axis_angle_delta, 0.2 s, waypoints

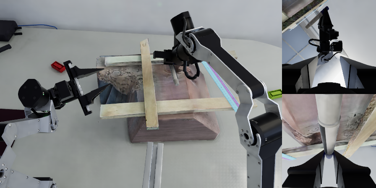R 479 -42 220, 53 23 -81, -17 97 17, 18. L 313 159 294, 46 -88 16, 69 46 55, 45. Camera -113 4 777, 61 6 -79, 10 -99 0

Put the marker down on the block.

right position: -1.7 1.8 3.5; rotation: 0.78 0.55 -0.29 24.4; gripper: 0.0
left position: 2.6 -5.8 1.0; rotation: 0.19 -0.83 -0.52 18.1; gripper: 4.4
